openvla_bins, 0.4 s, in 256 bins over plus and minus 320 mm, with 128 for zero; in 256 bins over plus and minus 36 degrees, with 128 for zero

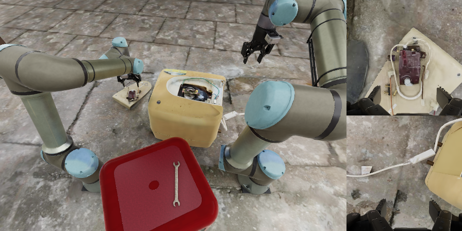R 390 -269 823, 0 62 79, -99 12 -9, 70. L -284 -201 1126, 0 61 79, -100 3 -2, 88. Camera 888, -1 -61 -79

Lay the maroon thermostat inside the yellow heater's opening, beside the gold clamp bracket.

128 128 128 128 128 128 204 128 137 131 128 129 129 255
